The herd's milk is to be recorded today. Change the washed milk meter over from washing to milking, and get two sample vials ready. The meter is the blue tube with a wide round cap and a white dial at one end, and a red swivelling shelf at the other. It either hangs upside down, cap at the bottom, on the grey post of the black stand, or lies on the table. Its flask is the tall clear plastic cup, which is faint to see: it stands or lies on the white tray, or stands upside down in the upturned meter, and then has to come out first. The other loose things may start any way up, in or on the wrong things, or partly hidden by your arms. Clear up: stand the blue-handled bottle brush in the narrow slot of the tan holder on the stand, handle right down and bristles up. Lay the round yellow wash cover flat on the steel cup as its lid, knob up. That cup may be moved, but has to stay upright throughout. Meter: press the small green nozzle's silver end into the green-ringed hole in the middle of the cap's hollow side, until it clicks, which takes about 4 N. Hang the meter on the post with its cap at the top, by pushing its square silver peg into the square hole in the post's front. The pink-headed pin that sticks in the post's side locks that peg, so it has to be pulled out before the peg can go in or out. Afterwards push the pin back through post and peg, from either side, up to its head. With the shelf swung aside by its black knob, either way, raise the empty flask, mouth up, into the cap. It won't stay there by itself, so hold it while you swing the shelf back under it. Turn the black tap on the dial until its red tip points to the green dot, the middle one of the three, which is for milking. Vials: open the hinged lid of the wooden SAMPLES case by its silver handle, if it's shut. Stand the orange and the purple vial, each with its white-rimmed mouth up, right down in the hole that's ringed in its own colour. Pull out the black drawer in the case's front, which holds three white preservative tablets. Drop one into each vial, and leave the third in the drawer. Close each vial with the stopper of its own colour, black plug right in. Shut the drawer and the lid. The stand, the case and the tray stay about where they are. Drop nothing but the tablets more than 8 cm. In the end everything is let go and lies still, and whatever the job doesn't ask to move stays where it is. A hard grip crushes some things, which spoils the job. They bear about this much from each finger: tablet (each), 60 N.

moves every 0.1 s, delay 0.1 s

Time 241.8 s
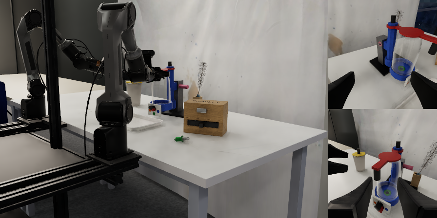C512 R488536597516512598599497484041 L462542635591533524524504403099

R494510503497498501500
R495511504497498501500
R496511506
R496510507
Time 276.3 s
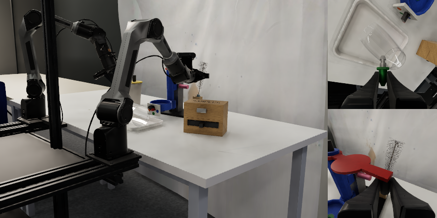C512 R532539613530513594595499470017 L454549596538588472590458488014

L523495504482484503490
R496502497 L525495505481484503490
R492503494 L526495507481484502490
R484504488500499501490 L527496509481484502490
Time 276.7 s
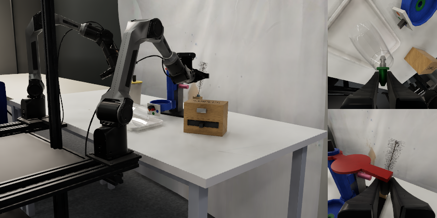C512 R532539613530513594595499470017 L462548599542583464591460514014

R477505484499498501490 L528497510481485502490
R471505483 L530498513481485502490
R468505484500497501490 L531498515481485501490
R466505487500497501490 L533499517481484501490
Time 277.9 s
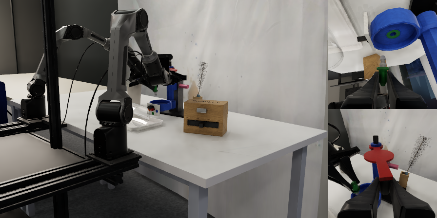C512 R506540604522513597597499478017 L492554618562563453569486571014

R468503507499496500490 L519510514489492499490
R466503510500496500490 L516512509492494499490
R470503511500497501490 L511513504495496499490
R477502510499498501490 L507511501497498499490
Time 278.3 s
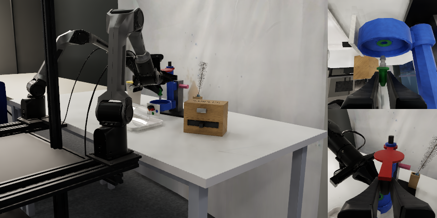C512 R496540606518513597598498482017 L496559623565559452563494578014

R487502507 L505505500
R489502507 L504501499
R490502507500499500490 L503498499
R489502507 L502498499
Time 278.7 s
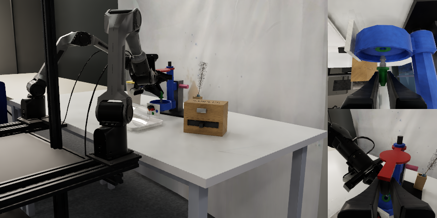C512 R491540608517513598599498483017 L497561623566558452562495579014

R490502507 L503497499
R491502507499499501490 L503497499
R491502507 L502497499
R491502507499499501490 L502497499
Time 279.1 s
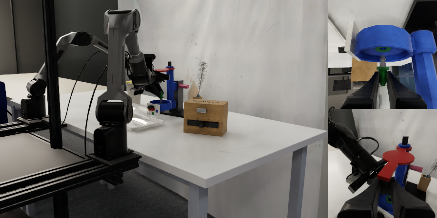C512 R488540610516513598599498484017 L497561623566558452562495579014

R493502505 L503497499
R495502504 L503497499
R497502503 L502497499
R497502502 L502497499
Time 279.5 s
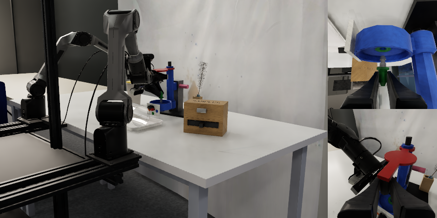C512 R487540611515513598599498485017 L497561623566558452562495579014

R497502502 L503497499
R498502502 L503497499
R498502502 L502497499
R497502502 L502497499
R498502502 L503497499
R498502502 L503497499
R498502502 L502497499
R498502502 L502497499
R498502502 L503497499
R498502502 L503497499
R498502502500499500524 L502497499
R498502502500499500524 L502497499
R498502502500500500518 L503497499
R498500502 L503497499
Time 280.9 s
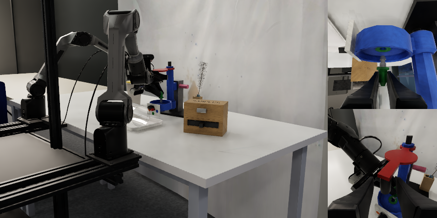C512 R487541611515514598599498485038 L497561623566558452562495579014

R499499502 L502497499
L502497499
L503497499
R499498492 L502499500
R499497485 L501500500500500500490
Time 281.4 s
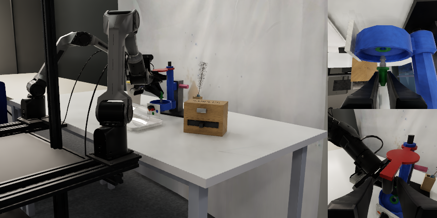C512 R486541611515514598599498486040 L497561623566558452562495579014

R498497481 L501501501
R499493487
R499492489 L501501501
R499492490 L501501501500500501490
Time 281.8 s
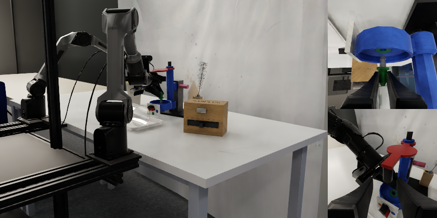C512 R485542606514516598599498486040 L497562623566558452562495579014

R499492489 L500501501
R499493490 L500500501
R499493490 L500500501
R499493490 L500500502
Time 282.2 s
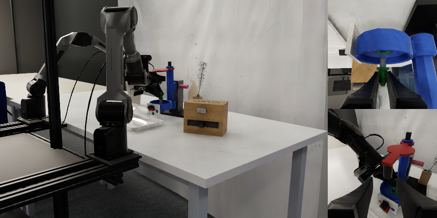C512 R484542603514516598599499486040 L497562623565559452562496579014

R500493491
R500493494
R501493497
R501494498
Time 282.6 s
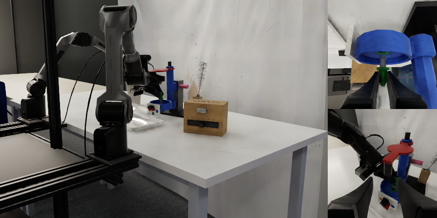C512 R484541601514516598599499486040 L497563623565559452561496579014

R501494499
R501494499
R501494499
R501494499
R501494499
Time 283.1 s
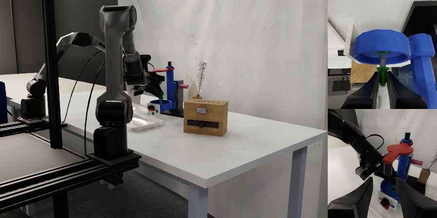C512 R484541601514515598599499486040 L497563624565559453561495579014

R501495499
R501497499
hold
hold
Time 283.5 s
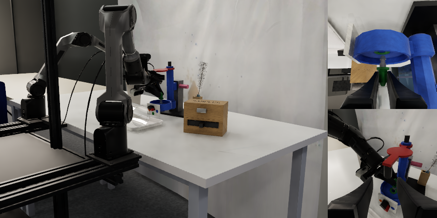C512 R484540601514514598599499486040 L497563624565559453561495579014

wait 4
L499502500
L499503500
L499506500
L498508500
L499511500499499500490
L499513500
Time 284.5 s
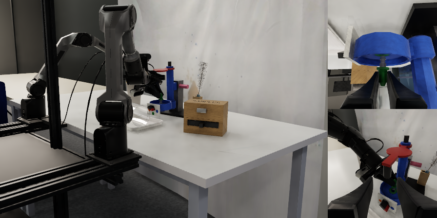C512 R484540601515514598599499485040 L497564624565559452562495578014

L500515501
L500515501
L500513502
L500513501
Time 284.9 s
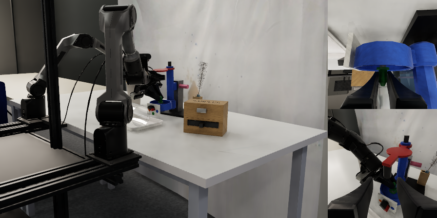C512 R484540601515514598599499485040 L497567624565559451563496578014

L500513502
L500514501
L500514501
L500512502
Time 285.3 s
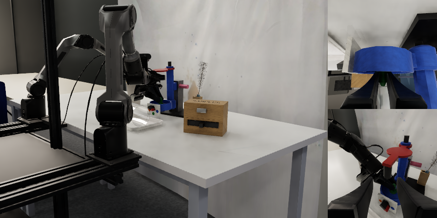C512 R484540601515514598599499485040 L497569624565558451563495578014

L500510502
L500507501
L500507501
L500507501
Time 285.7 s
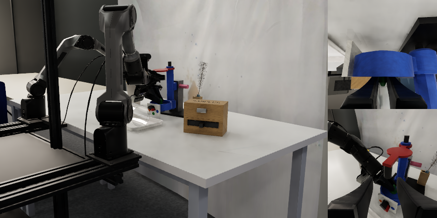C512 R484540601515514598599499485040 L497570624565558451562496578014

L500507501
L499506501
L499506500
L499505501
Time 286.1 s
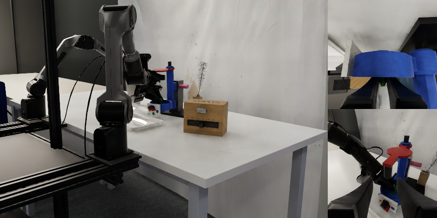C512 R484540601515514598599499485040 L497570624566557451562496579014

L499505501
L499505501
L498505501
L498506501
L499505501
L499505501
L498505501
L499498501500500500490
L500492500
L500493499
L500493499
L500494500
L500494500
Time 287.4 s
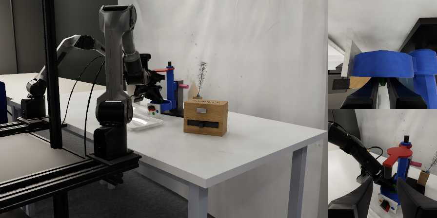C512 R484540601515514598599499485040 L497570624566557451561497579014

L500494500
L500494501
L500494501
L500494500
L500494500
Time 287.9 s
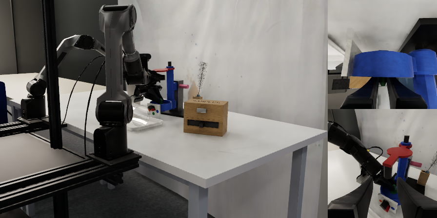C512 R484540601515514598599499485040 L497570624566557452561497579014

L500494501
L500495501
L500494500
L501494500
L500492500
L500489500
L500490500
L501490500
L501490500
L501490500
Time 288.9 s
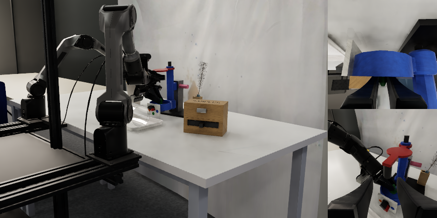C512 R484540601515514598599499485040 L497570624566558452561497580014

L501490499
L501490499
L501491499
L501491500
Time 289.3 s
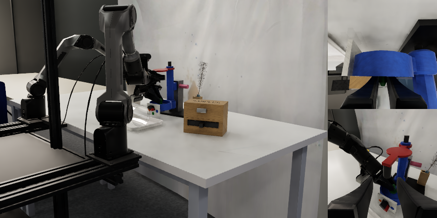C512 R484540601515514598599499485040 L497570624565558452561497579014

L501491500
L501491499
L502491499
L502491499
L501491500
R503500497500501504500 L501495500
R506500494501503507500 L500499500500500500490
R510500489503506512500 L500498500500500500514
R514500485504508516500 L501498500500500500513
R518500484505510520500 L497495502500500500510
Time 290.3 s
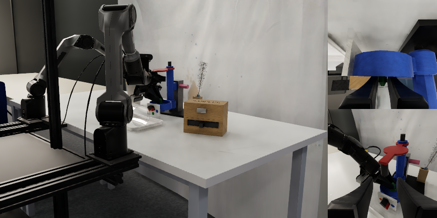C512 R485540598517514598598506482040 L497570624565559452561497580021

R520500484506512521500 L494492504
R521501486506512522495 L488486508
R521502487506512522495 L482480511
R521503490506511522495 L477475514500502499500
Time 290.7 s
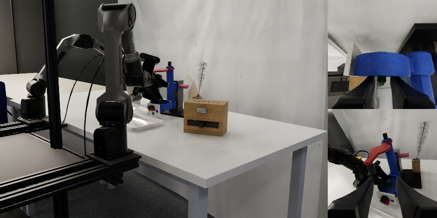C512 R491540593526513596591529471037 L495569626565560453560497580026

R520504491506511522500 L474474513501503499500
R519504494506510522500 L469475514506504499500
R518505496506509521500 L465476515510504499500
R513505498504507515500 L472481509509504499500
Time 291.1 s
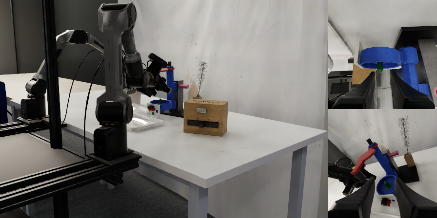C512 R497541591534513593577552464033 L487562633565562456560493580026

R512506501504506515500 L471483509511505500500
R512507503504506516500 L467483510513506500500
R511506504504505514500 L470485509512505500500
R511506506505505515500 L467485511513505500506
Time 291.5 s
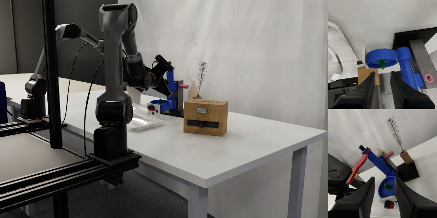C512 R501542590538514591563568463033 L476557638564568464563481575026

R513507509505506516500 L464485511515505501506
R511506509504505514500 L469487510514505501500
R512506512505505515500 L467487510515505501500
R512507515506505517500 L464488511516505502500
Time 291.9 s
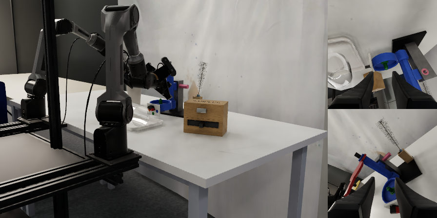C512 R504542592541514590551578464033 L467554641561573470566472569032

R510507514505504515500 L468489510514504502500
R511507518505504515500 L466490510515504502507
R512507522506504516500 L462490511516504503507
R511507521506504514500 L467491509514504502500
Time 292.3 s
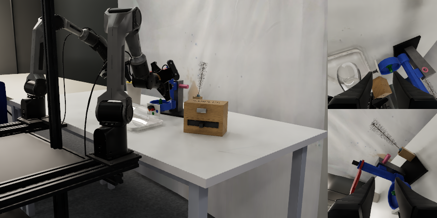C512 R507543598542514590536588469033 L455551644558579479570464561037

R512507525507504515500 L465491509515504503500
R513508531508504516500 L462492509516504504500
R511507528507503513500 L467493507514503504500
R511508531507503513500 L467493507514503504506
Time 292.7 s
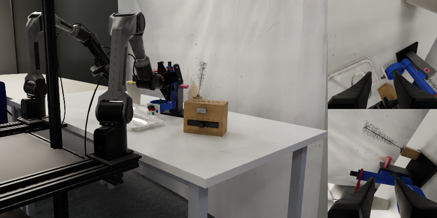C512 R511544606544512589520595477033 L444548647554583490574458552038

R512509536508503513500 L465493506515504505506
R512509536508503513500 L466494506514504505500
R512511537508502512500 L464495506515504506500
R512513538508502512500 L462495505515504506500
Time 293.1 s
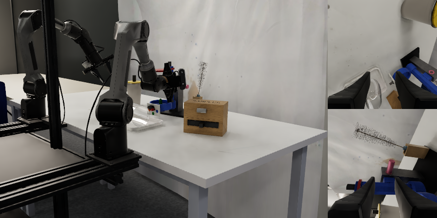C512 R516546617546509588507599486033 L433547649549587501578455543044

R510512534507502510500 L466495505514503506500
R509513528504501507500 L466496504514503506500
R508513524502501505500 L466497503514503507500
R507513521500500503500 L468497503513504507500
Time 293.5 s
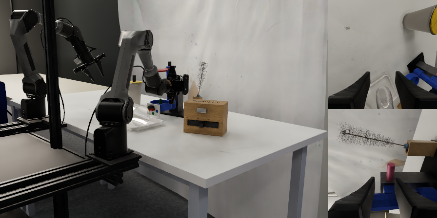C512 R520550628547506588497600495033 L420546650543589514583455533044

R505511514 L478497503509503505500
R503508507 L482497502508502504500
R502505503 L484497501507502503500
R501504502 L484498501507502504500
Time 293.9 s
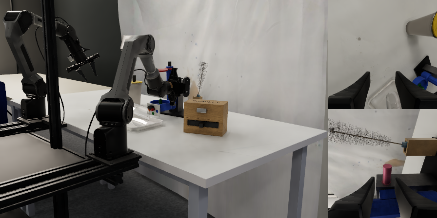C512 R521552631547507588496600495033 L413546650539590520586457527044

R501504502 L486498501506502503500
R501503502 L487498501505501503500
R500502501 L488498502505501503500
L490498501505501502500
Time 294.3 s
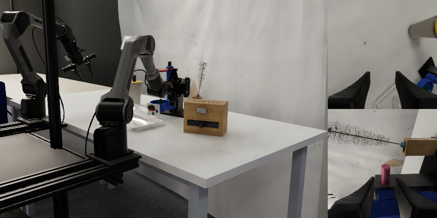C512 R521553632547507588496600494033 L409546650536590524588458524044

L490498501505501502500
L491498501504501502500
L494497502503501501500
L497497502
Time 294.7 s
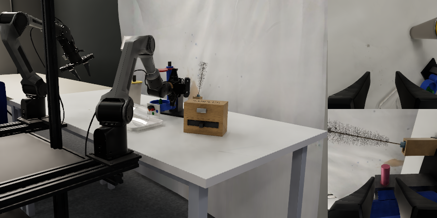C512 R521553632547508588495600494033 L406545650535590527589459522044

L498498501
L499498500
L499498501
L499498501
L499498501
L499498501
L499498501
L499498500
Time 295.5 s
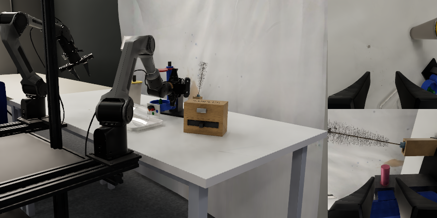C512 R521553632547508588495600494033 L406545650534590528589459521044

hold
hold
hold
hold
